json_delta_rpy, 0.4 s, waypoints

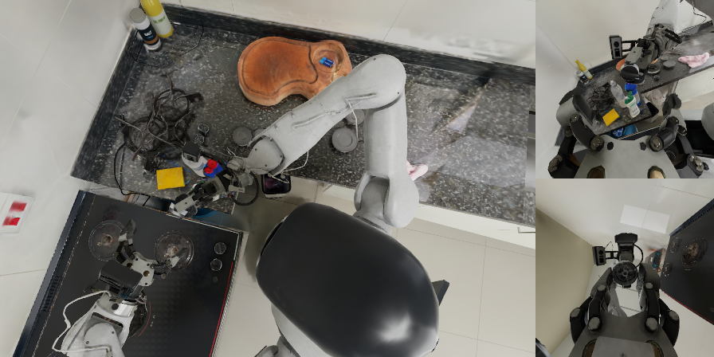R 403 61 380, 37 91 18, 24 9 -97, 43. L 402 126 383, 14 -99 -7, -96 -11 -25, 120. Camera 197 -8 1010, 11 -17 -98, -83 -56 0

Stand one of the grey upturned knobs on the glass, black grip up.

{"right": {"position": {"x": 0.2, "y": -0.2, "z": 0.0}, "grip": 0.22}, "left": {"position": {"x": -3.3, "y": -6.3, "z": 0.6}, "rotation": {"roll": 0.0, "pitch": 0.5, "yaw": -1.5}}}
